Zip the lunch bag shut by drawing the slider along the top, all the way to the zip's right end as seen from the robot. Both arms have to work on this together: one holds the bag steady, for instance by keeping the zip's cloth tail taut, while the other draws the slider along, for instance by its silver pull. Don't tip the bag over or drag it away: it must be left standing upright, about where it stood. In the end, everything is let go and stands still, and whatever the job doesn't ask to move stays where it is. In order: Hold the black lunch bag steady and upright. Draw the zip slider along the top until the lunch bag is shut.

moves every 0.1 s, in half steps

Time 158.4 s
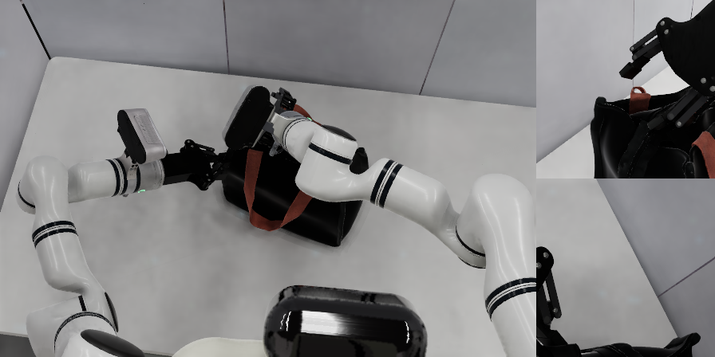C565 R498753407476574563547452574060e563687328 L481763389577550540546500411006e438721308

R531508493
R527508493
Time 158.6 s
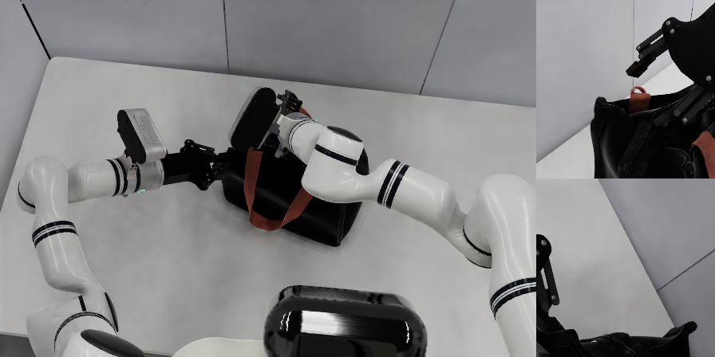C565 R500754406477574563547452574059e565687328 L481763389577550540546500411006e438721308

R522504496
R522502496e517490504
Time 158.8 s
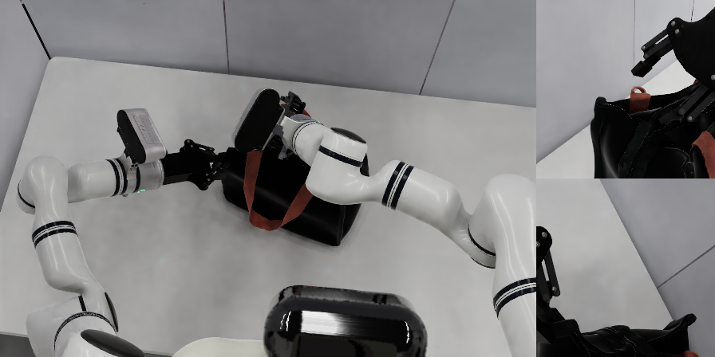C565 R502754406477575563548453574059e567687328 L481763389577550540546500411006e438721308

R522502496e517490504
R516502498
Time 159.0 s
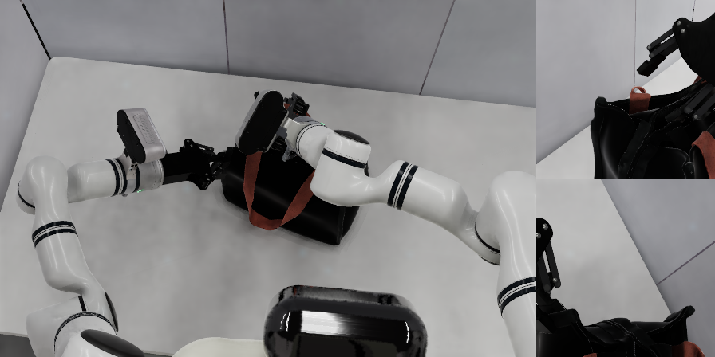C565 R503754405477575562547452574059e568686329 L481763389577550540546500411006e438721308

R510502501
R508502501
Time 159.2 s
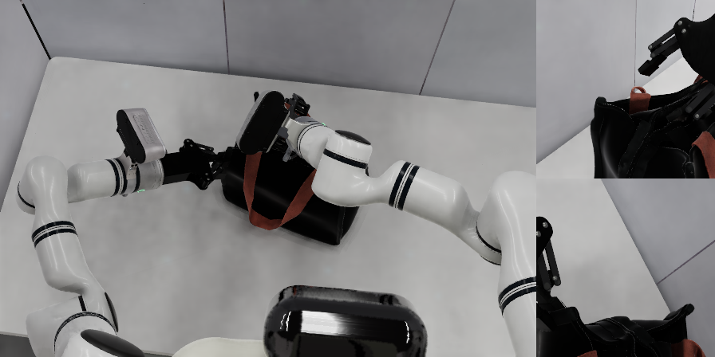C565 R503754405477575562547453574059e569686329 L481763390577550540547500411006e438721308

R508500501
R506500501
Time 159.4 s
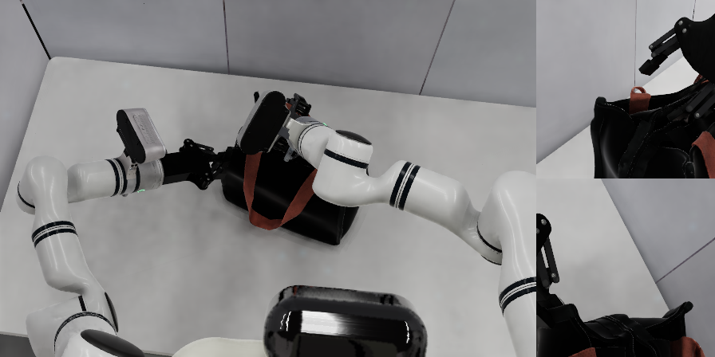C565 R504754405478575562547452574059e569686329 L481763390577550540547500411006e438721308

hold
hold
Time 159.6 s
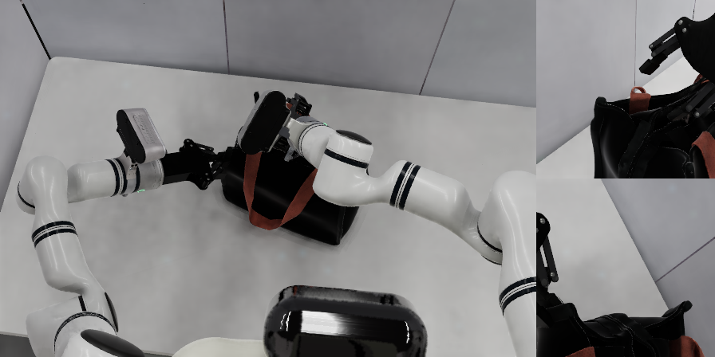C565 R504754405478575562547452574059e569686329 L481763390577550540547500411006e438721308

R515500492
R529500487
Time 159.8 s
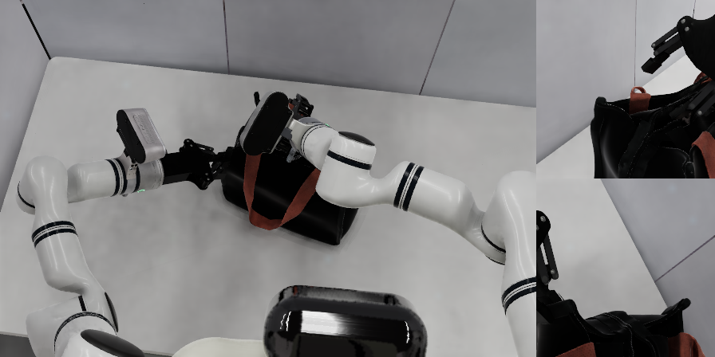C565 R506754404477575563547452574059e571686329 L481763389577550540546500411006e438721308

R539500484
R540502482
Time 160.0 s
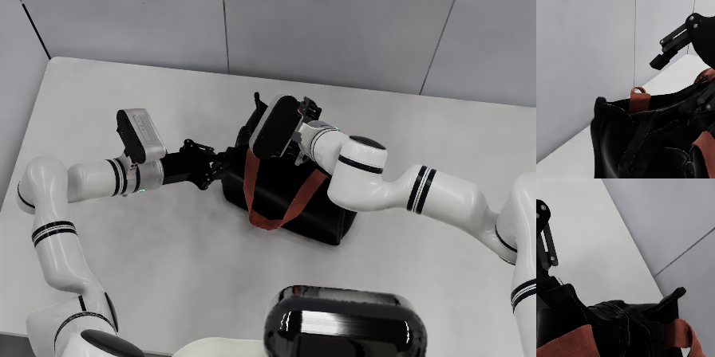C565 R509754403477575563547452574059e575687328 L481763389577550540546500411006e438721308

R542502482
R543502484
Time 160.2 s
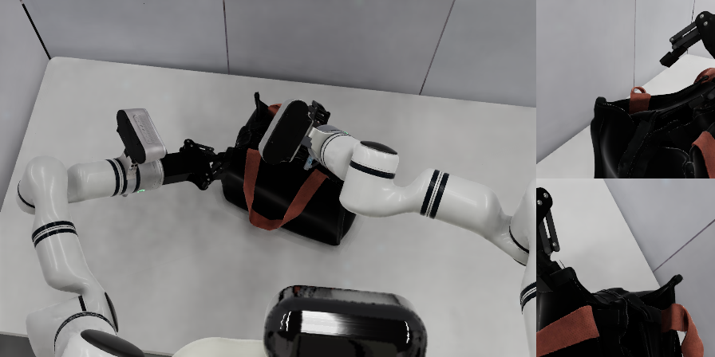C565 R512754401477575562547453574059e580687328 L481763389577550540546500411006e438721308

R543502484
R543502486
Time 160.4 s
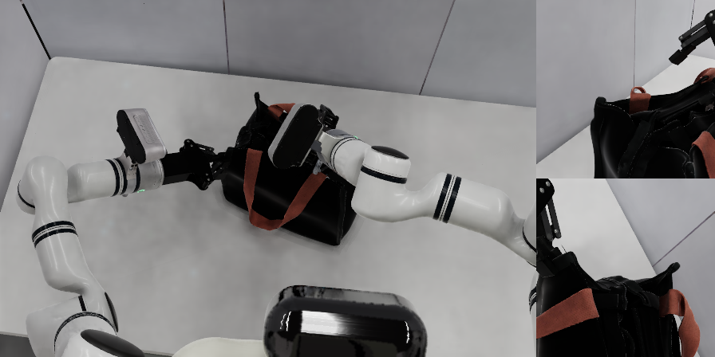C565 R516754399477575562547453574059e584687327 L481763389577550540546500411006e438721308

R543502488
R537500488e531512487
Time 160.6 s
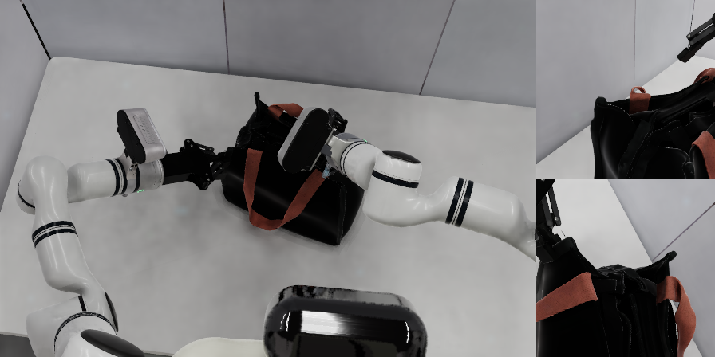C565 R518754398477575562547453574059e586687327 L481763389577550540546500411006e438721308

R531500493e523514490
R523502494
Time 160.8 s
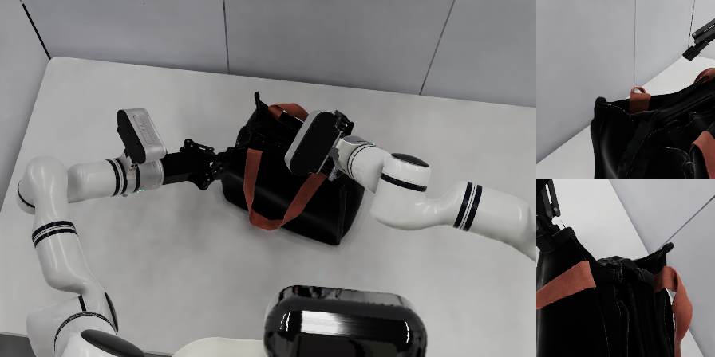C565 R521754396477575562547453574059e589689325 L481763389577550540546500411006e438721308

R522500496
R520500496
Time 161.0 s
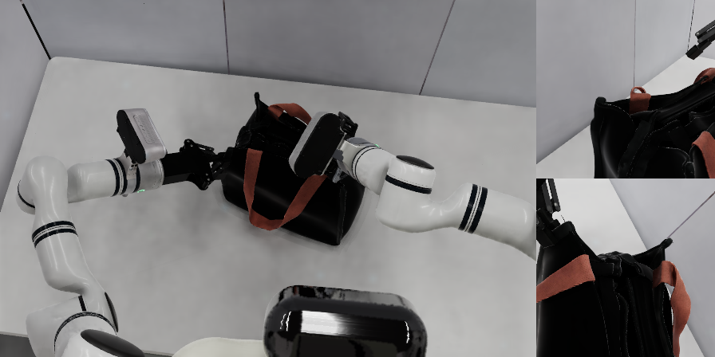C565 R522754396477575562547453574059e590689325 L481763389577550540546500411006e438721308

R514500499
R514500499
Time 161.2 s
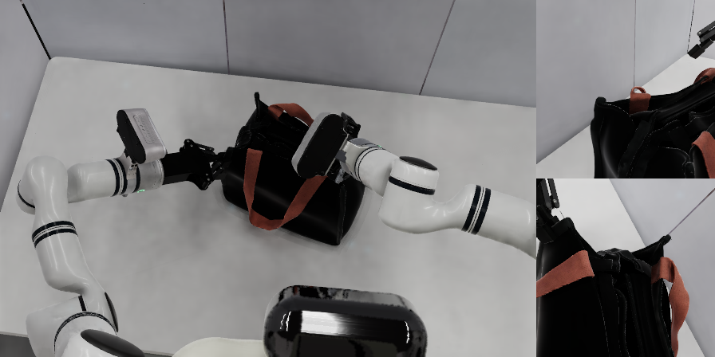C565 R523754395477575562547453574059e592689324 L481763389577550540546500411006e438721308

R516500496
R520502496
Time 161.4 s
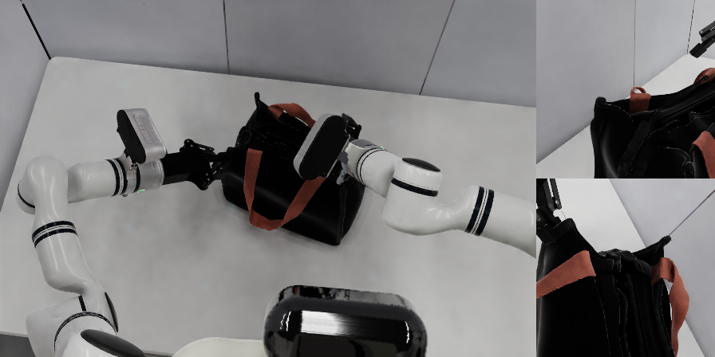C565 R524753395476575562547453574059e592689324 L481763389577550540546500411006e438721308

R518502500
R516504502
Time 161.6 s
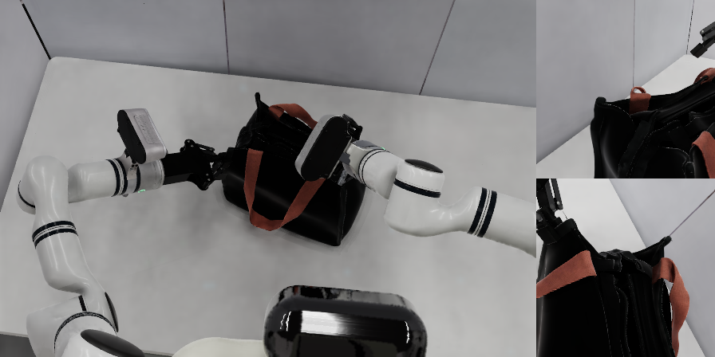C565 R524753394476574562547453575059e593689324 L481763389577550540546500411006e438721308

R516504502
R516504502
R516504502
R515504505
R515504505
R515504505
R514504503
R511500505
R505496508
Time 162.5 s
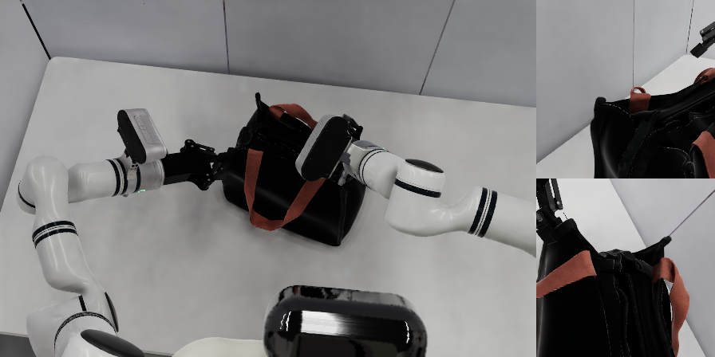C565 R524753394476575562547453575060e593689324 L481763389577550540546500411006e438721308

R503478508
R502460504
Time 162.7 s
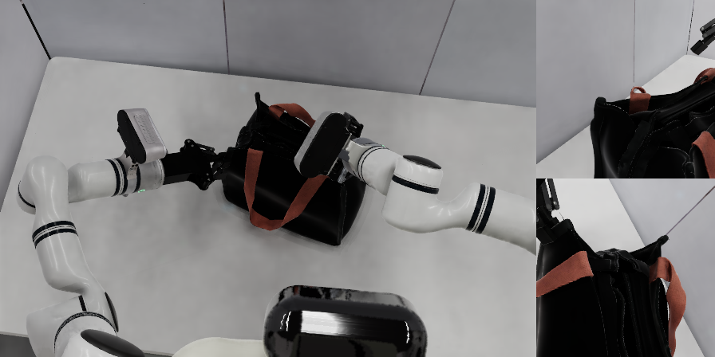C565 R524752395477575562548453574060e592688324 L481763389577550540546500411006e438721308

R511452491 L495500507
R514454476 L493500513
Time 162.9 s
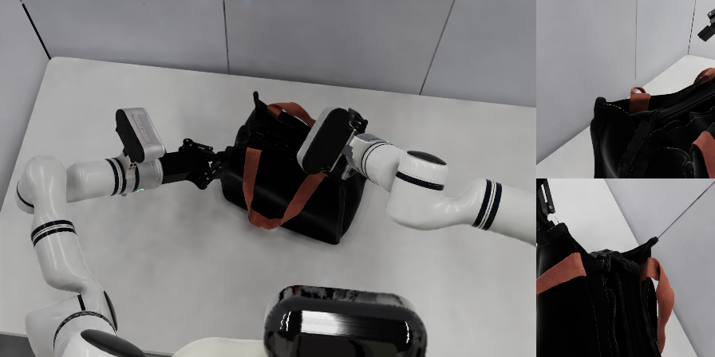C565 R526747393478575562547452574060e594685325 L480763390577550540547500412006e437721309

R529462465 L488500523
R538468458 L485500530
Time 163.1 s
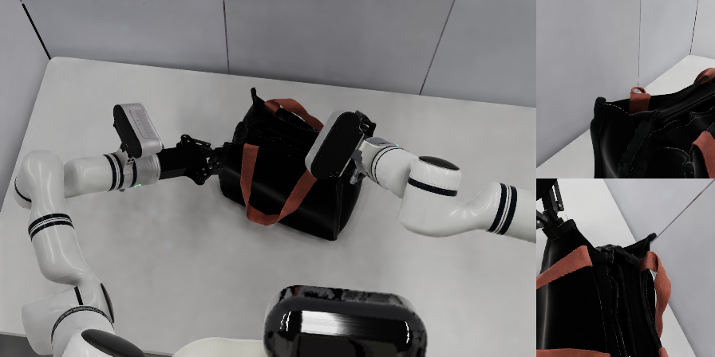C565 R529743389478575562547452574060e598683324 L479763393577550540547500411006e436719311

R544470455e546498477 L485500528
R544470455e544500475 L488498523
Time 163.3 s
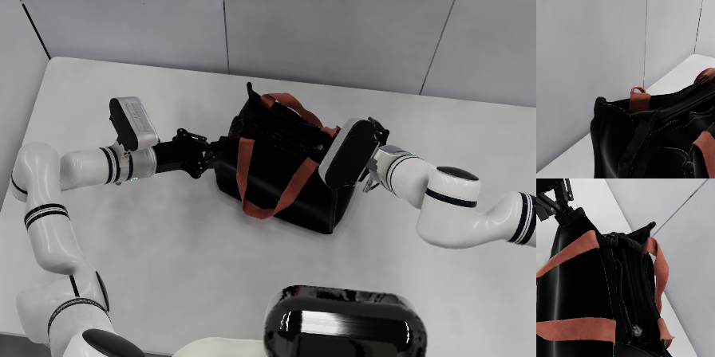C565 R532741386478575562547452574060e601683322 L478763395577550540547500412006e435717314

R525482473 L495498513500500500530
R507492493 L501498506500500500530
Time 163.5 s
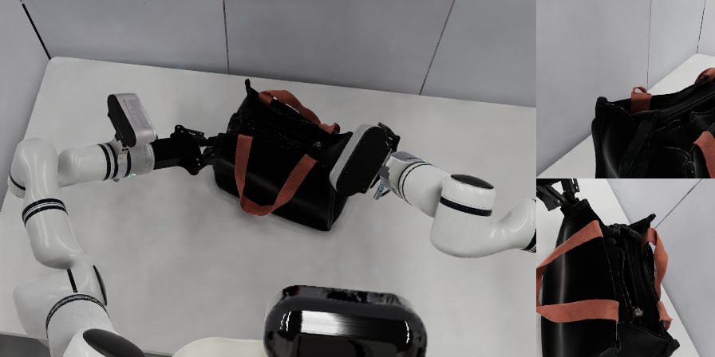C565 R536739382479575562547452574060e605683320 L477763397576550541547500412020e434715315

R498496502 L504498500500500500523
R496496500 L504498498500500500506
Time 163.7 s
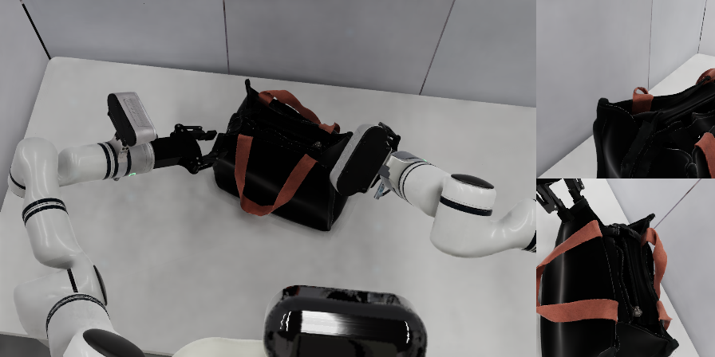C565 R536739382479575562547452574060e605683320 L476763397576550541547501412034e434715315

R496496500 L504500498
R496496500 L504502496
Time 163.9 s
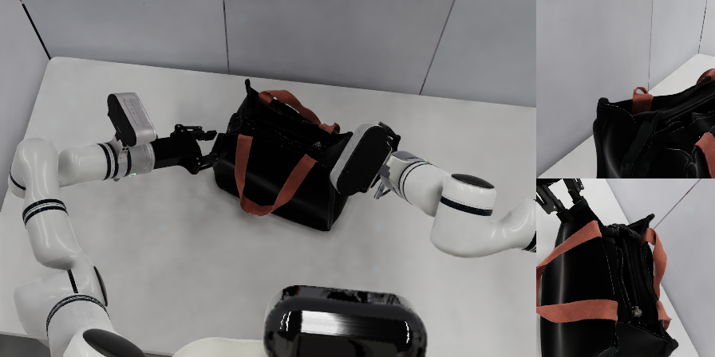C565 R536739382479575562548452574060e605683320 L476763397576550541548500412035e435716315

R496498500 L504500498
L487490491
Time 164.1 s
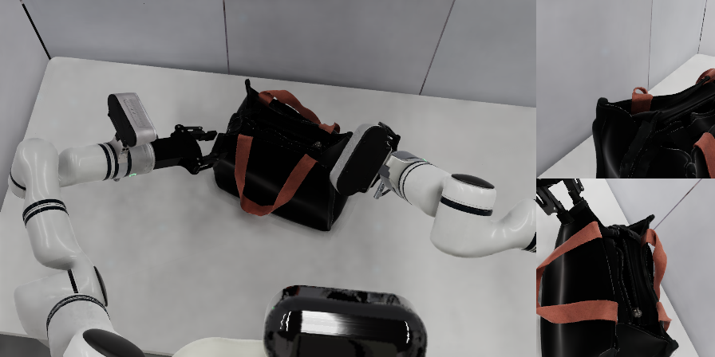C565 R536739382478575562547452574060e605683320 L476763396576550541547500412035e434716315

L472480483
L462478482
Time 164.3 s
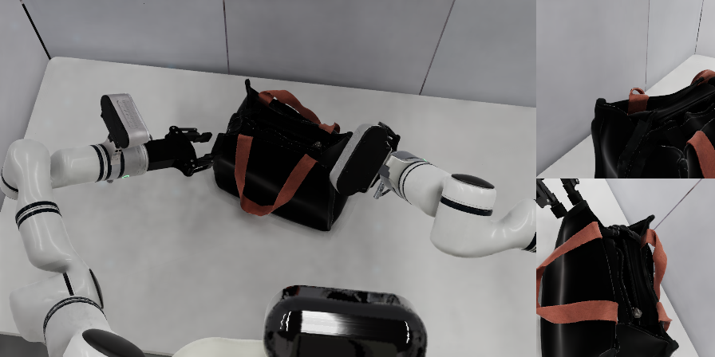C565 R536739382478575562547452574060e605683320 L474761394576550541547500412035e433716314

L468480485
L474484487
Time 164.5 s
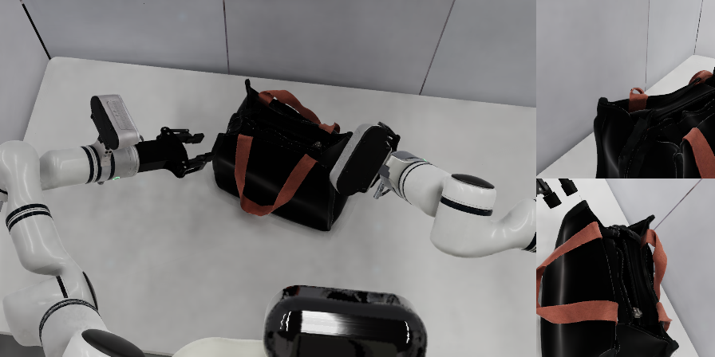C565 R536739382478575562547452574060e605683320 L471759393576550541547500412035e431716313

L485490491
L485492493
